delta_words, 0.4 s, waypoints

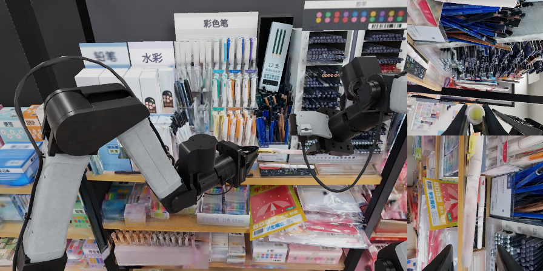R 239 405 545, -36 80 49, 1 -52 86, 34. L 110 437 565, 76 7 65, 0 -99 11, 12. Camera 570, -2 56 83, 100 3 0

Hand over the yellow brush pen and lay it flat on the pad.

R left 3 down 16 near 4 tipnear 3 tipleft 1 open 1 L right 16 down 14 away 4 tipnear 1 ccw 1 tipleft 1 close 7
